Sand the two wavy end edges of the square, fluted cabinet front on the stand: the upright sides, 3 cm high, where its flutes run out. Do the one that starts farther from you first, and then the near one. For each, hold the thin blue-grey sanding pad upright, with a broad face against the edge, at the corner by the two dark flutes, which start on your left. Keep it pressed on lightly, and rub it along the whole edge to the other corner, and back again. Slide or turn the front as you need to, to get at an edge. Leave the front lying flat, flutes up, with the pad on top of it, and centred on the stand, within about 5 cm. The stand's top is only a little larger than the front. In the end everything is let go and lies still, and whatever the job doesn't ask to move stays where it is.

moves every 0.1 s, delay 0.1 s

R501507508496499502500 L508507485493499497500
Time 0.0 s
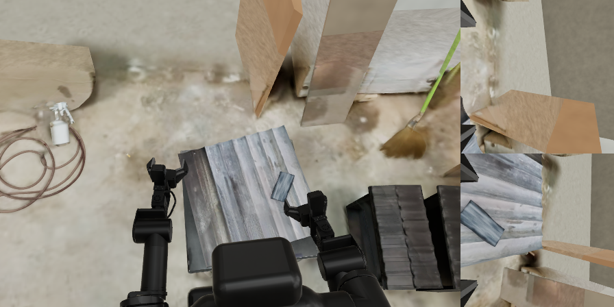C567 R555793338481557580597498525107e581754214 L437795378505528596600502494107e439761239

R502514516493499503500 L516513470485498494500
R505516528492499504500 L524518457480498492500e494500473
R504519531490498505500e518511551 L527520450478498491500e492499476
R505519534490498504500e521508555 L527521447477499492500
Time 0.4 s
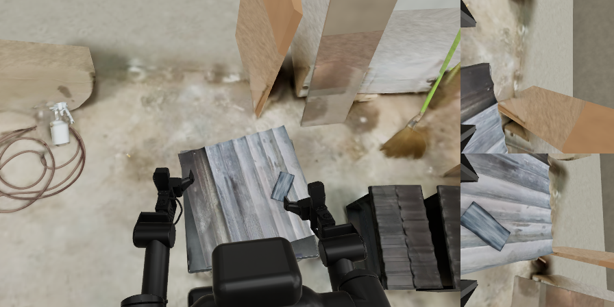C567 R555802345474566570596510527107e582757226 L445803363506553585599490499107e440762233

R508519534490497503500 L528521448476498491500
R505519534489497505500 L528520449476497490500e512501493
R505519534489498505500 L528519450477497490500e513501496
R505520533490499504500 L524521451477498491500
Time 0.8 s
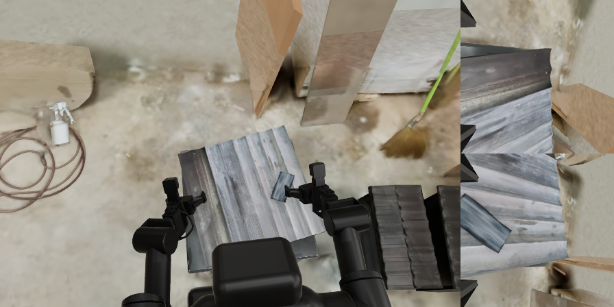C567 R557811357467575557594520528107e587759247 L457812340513578561597477509107e444762229

R503522531490498504500 L526521451477497490500
R502525528491498504500e508488548 L526525454478497491500
R503526526492498504500e507486546 L525530456478497491500
R505523519493498502500 L517529464482498493500
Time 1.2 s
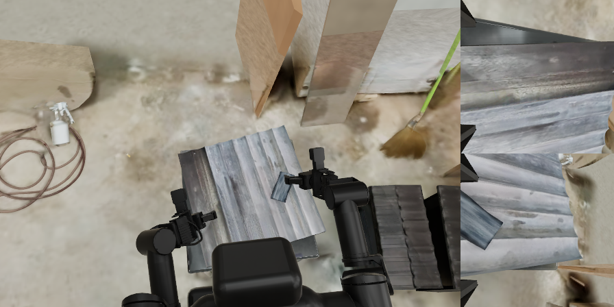C567 R558823367460580545591530527107e588756265 L469823320524592533593469521107e451763229

R503517516495499501500 L512524473487498495500
R501507510 L507512487493499498500
R501501504 L502504496
L502499501
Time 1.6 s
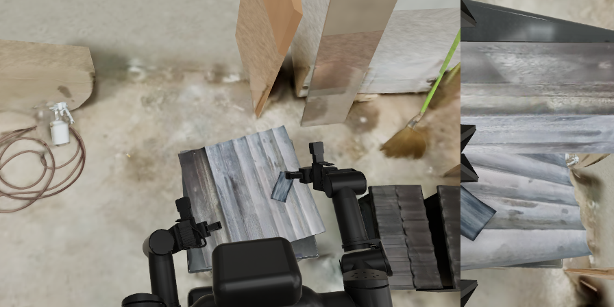C567 R558827371459582541591532526107e588753274 L472829313527594522591468526107e451763229

L502499501
hold
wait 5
R502501495 L501501501
R504502490498500500500 L501502501
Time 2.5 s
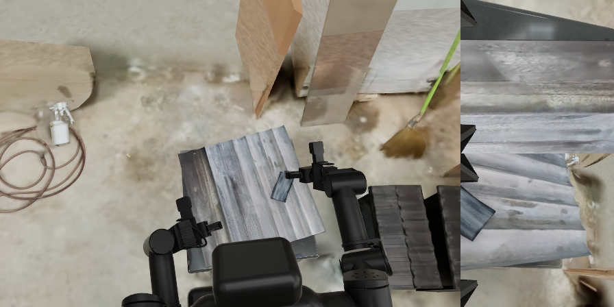C567 R559827371459581541591532527107e588753274 L472829313527594522591468526107e449763229

R504515491 L501513500e480499498
R502525497 L499524500e471498499
R498527497 L497527496
R494521498 L500522498
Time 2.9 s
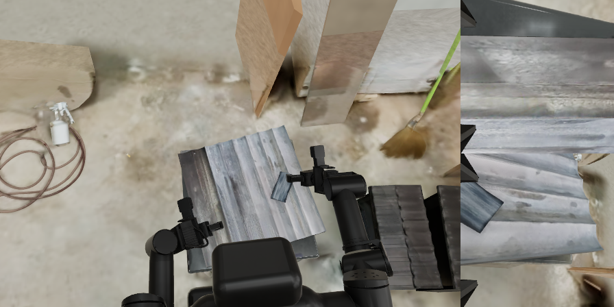C567 R560835369460582540591532526107e587753273 L473836314527594522591467527107e444762230

R489511497 L507512501
R485504496 L510504503e488499505
R480501495 L515498504e488499505
R477502492 L516496502
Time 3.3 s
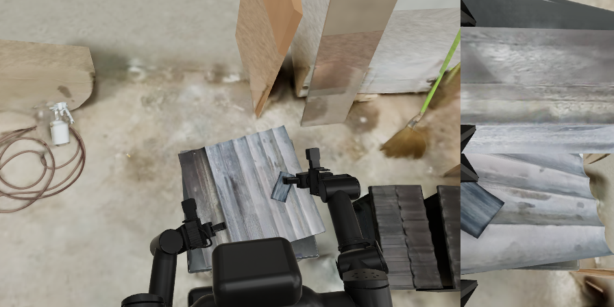C567 R556837369461583540591531526107e585754274 L476840314525594522591470527107e442762231

R480502491499498501500 L516497496501500498500
R478502490499496503500e502500498 L516498490501499496500
R476502489499494504500e505499500 L518498483501497496500e491497482
R475502488498492504500 L520498477500496496500e489496478
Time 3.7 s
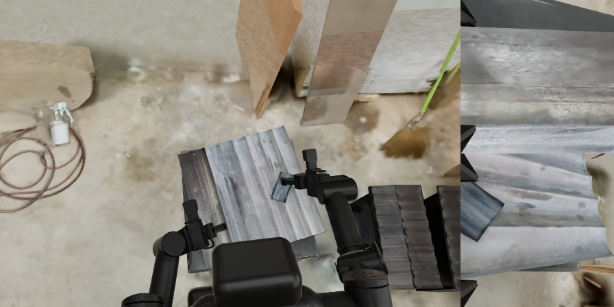C567 R556838368463583541592527527107e585754273 L476839313522594525590471531107e441761227

R472502487498490505500 L523498469499496496500
R470501487498489505500 L523497468499494496500
R470501487498489504500 L525496469500493496500
R471501487498490504500 L526496471500493495500e499493471
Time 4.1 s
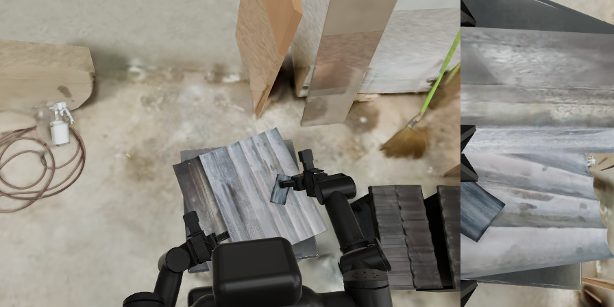C567 R552838366458584536588528538107e587753275 L479840302519595526587472540107e439760217

R471500488498490504500 L527495472500493495500e495492475
R470500486498489505500 L526495471500494496500
R485498495498492505500 L513496481501497496500
R503496504498496504500 L501496493501500496500
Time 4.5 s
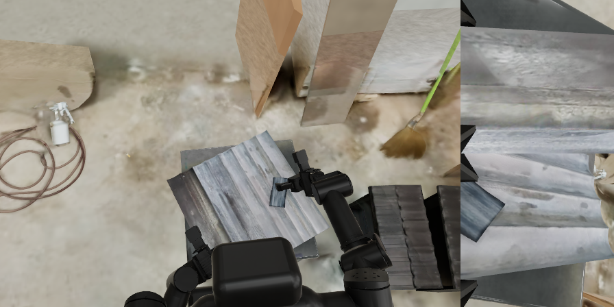C567 R548838364453583530583530547107e588751277 L483841292518595527582471549107e438757208

R509490506499499503500 L495489498501501497500e479495499
R511485507 L491484497e476493497
R507472505 L492474496
R502461503 L496464497
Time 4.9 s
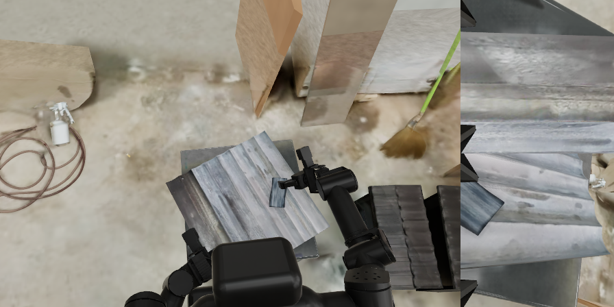C567 R551832366451582528582533547107e591750277 L481833291521594528582468548107e433755207

R507470486500504496477 L486471521502503502477
R514484467499508491477 L474483544504506504477
R516492455497510491461 L465486560507506506461
R515492456498510491473 L466486561507506506474
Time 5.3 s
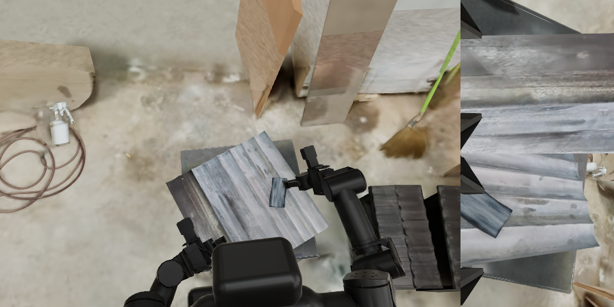C567 R557822357463588531589523539078e594752267 L474825304520593530586469541079e428756215

R513494457498510491466 L467489559506506506466
R512496456498510492478 L467491560506507506478
R513499456498510492474 L467494560506507505473
R515503456497511491483e486507460 L467496560506506505483
